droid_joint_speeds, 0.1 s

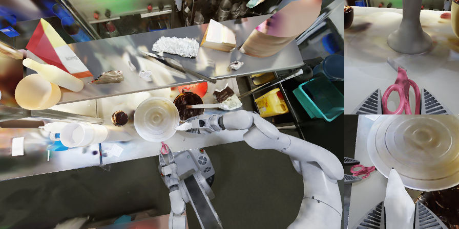R joints -29 -67 -19 -128 29 -67 54, 462 -174 213, 23 47 -85, 89 -45 -1, 47. L joints 89 10 27 -128 -3 33 21, 387 41 41, 79 -15 -59, -18 -98 0, 61. Camera 483 -86 920, 12 -6 -99, -50 -87 -1

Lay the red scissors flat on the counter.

[0.53, 0.32, -0.54, 0.15, -0.20, -0.09, 0.07, 0.62, -0.05, -0.09, 0.14, 0.20, 0.07, -0.12, 0.09, 0.53]
